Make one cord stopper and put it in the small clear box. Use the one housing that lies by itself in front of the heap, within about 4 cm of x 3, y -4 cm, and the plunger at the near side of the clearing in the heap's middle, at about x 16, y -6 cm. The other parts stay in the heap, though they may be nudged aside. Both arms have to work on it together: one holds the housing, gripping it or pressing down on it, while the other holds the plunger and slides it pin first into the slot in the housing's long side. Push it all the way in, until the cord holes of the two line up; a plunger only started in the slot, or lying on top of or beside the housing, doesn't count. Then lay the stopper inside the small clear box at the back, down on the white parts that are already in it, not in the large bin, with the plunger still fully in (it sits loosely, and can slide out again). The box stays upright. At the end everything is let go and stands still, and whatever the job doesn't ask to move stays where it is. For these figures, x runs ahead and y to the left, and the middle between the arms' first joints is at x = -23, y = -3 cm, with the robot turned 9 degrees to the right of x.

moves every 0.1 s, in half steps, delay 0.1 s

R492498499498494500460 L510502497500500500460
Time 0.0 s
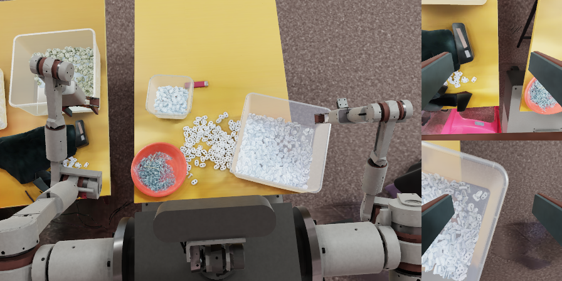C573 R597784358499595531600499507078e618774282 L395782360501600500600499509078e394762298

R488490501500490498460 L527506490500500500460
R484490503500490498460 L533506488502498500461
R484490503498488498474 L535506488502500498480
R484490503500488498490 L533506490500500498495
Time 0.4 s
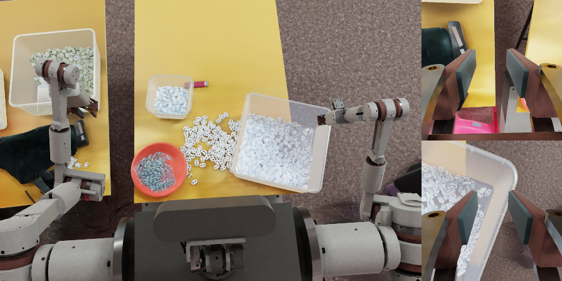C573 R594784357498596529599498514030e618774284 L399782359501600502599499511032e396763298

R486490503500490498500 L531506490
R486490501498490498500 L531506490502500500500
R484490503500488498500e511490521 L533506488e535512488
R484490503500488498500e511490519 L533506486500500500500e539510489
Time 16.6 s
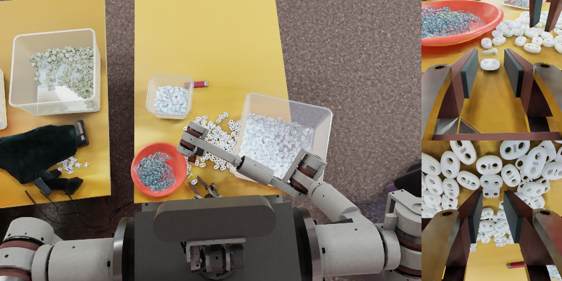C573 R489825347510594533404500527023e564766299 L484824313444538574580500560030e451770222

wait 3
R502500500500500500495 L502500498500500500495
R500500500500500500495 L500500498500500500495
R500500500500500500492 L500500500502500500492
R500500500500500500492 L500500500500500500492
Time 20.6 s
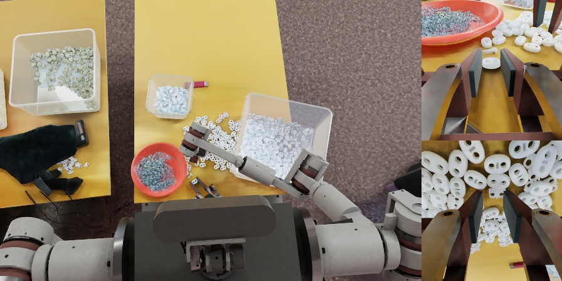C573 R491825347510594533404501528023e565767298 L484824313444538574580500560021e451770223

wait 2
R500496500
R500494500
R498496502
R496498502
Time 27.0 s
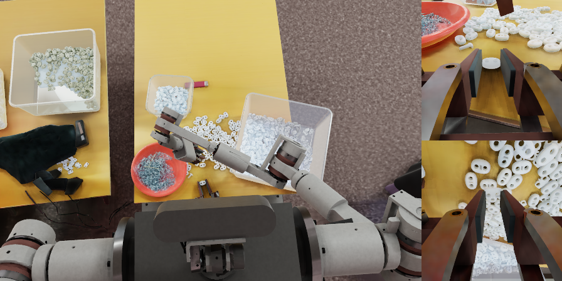C573 R491817335533594507477501597016e547753306 L491824312472538588595500530021e439769203

R503498488500534498500
R501498490500534498500e500478530
R503498492502534498500
R503500490500534500500e498500498
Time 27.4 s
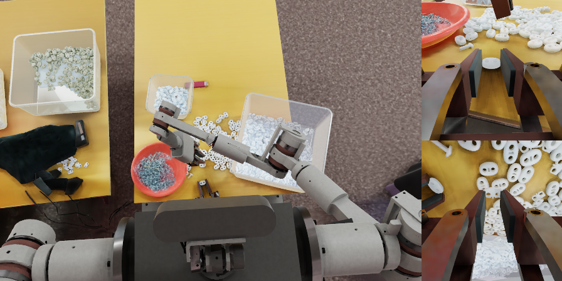C573 R491817332535594498504501600016e547749311 L491824312472538588595500530021e439768203

R501502488500536500500 Le507492490
R501504484500536500500 Le507492490
R501504486500534500500
R499504486500536500500e499512484
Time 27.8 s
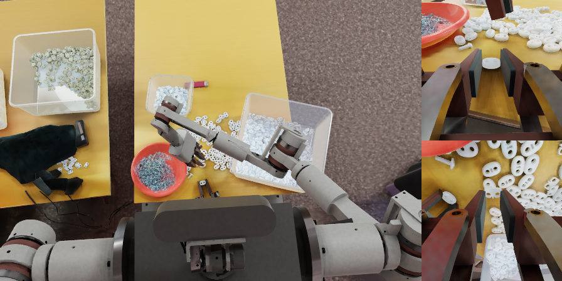C573 R491817329533594490531500595016e547749311 L491824312472538588595500530021e440768202

R501504484498536500500e503514484
R499504482498536502500
R501504486500536502500
R501504486500534500500
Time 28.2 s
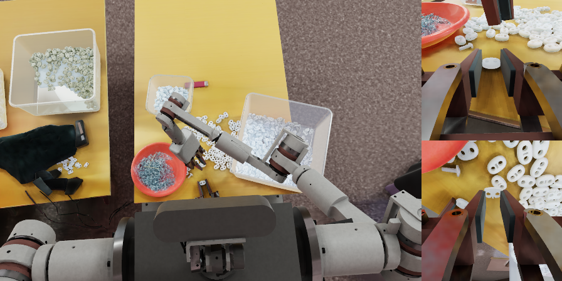C573 R491818326529594481556500583016e547751308 L491824312472538588595500530021e440767202

R501504484498534500500
R501504484498536500500
R501504486500536500500e522514500
R499504486500536502500e524516500
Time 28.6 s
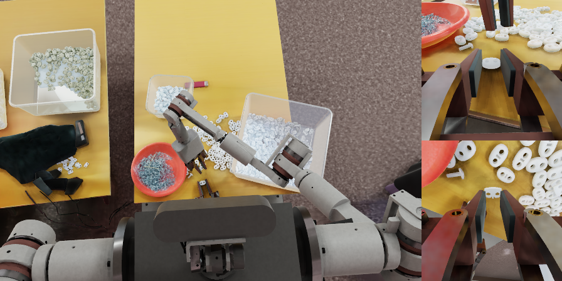C573 R491819322523594473576500565016e550754306 L491824312472538588595500530021e440767202

R503504488500534500500
R503506486500532500500
R501506488500530500500
R501506490500522500500
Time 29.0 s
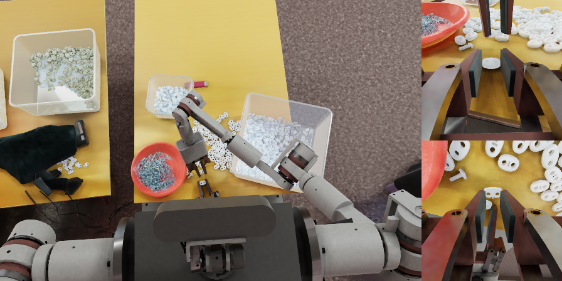C573 R491820320515594469590500543016e554758304 L491824312472538588595500530021e440767202

R498506494500512502500e518506505
R500508496500508502500e517504511
R504510500500508498500
R502508498500508500500
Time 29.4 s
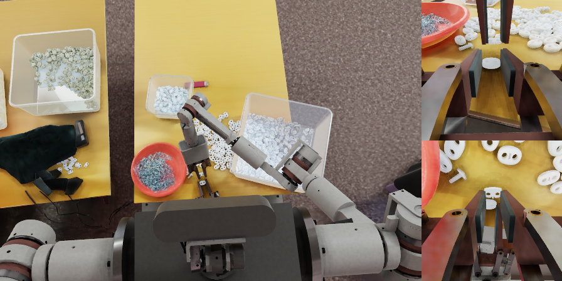C573 R491821318512594467594500534016e557760304 L491824312472538588595500530021e440767202

R500506498500506500500
R500506498500506500500
R500504498e511498511
R500504498e511496515
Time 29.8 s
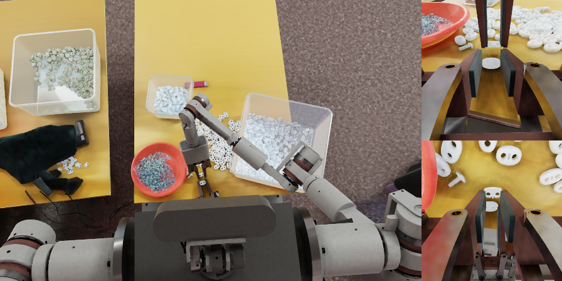C573 R491823317510594466596500529016e558761303 L491824312472538588595500530021e440767202

R504504504
R502504502
R500506502
R500506500
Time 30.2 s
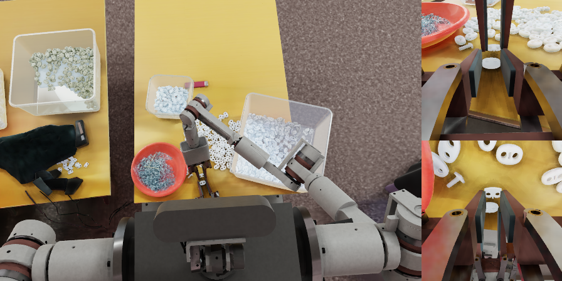C573 R491823317510594467596500529016e559760305 L491824312472538588595500530021e440767202

R500504500
R500504500e507494515
R500504500e509494517
R504506504
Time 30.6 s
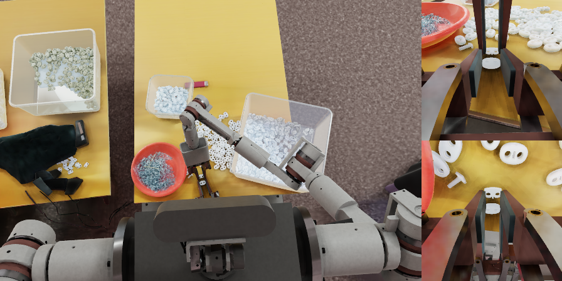C573 R491824317510594467596501529016e560760305 L491824312472538588595500530021e440767202

R502506502
R500504500
hold
hold
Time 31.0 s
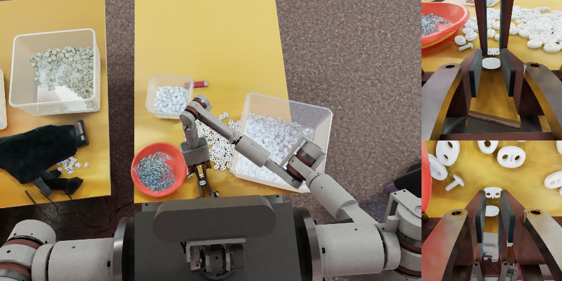C573 R491825317510594467596501529016e560760307 L491824312472538588595500530021e440767202

Re505496510
Re505496510
R502502504
hold
hold
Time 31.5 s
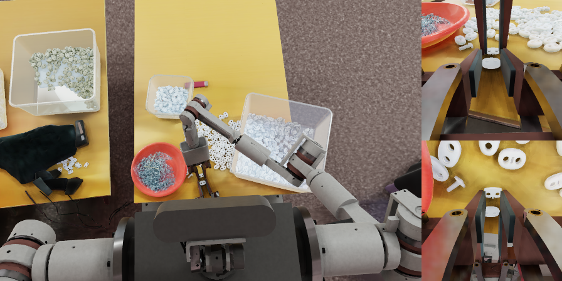C573 R491825318510594467596501529016e561759308 L491824312472538588595500530021e440767202

hold
R500500500500500500514
R500500500500500500508
hold
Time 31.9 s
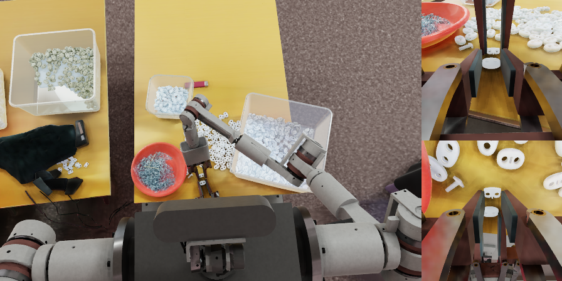C573 R491825318510594467596500529021e561759308 L491824312472538588595500530021e440767202

hold
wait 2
R498500504508500503500
R498502506518500505500
R498502506520500505500
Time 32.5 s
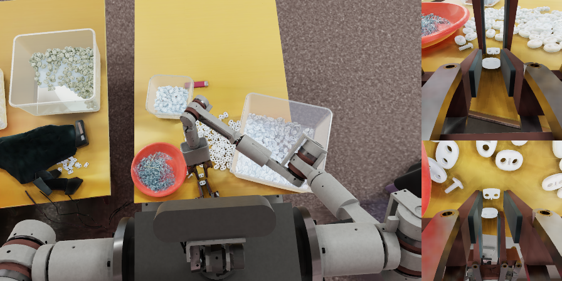C573 R491825318509595471596500529023e562760307 L491824312472538588595500530021e440767202

R500502504510502503500
R500500502508500503500
R500500504514500505500
R500502504516502505500
